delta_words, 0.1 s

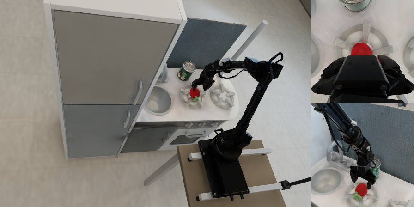R 447 807 600, -1 100 1, 98 1 19, 53. Camera 898, 24 83 50, 96 -28 0

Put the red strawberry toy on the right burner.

R right 2 down 5 near 3 tipnear 1
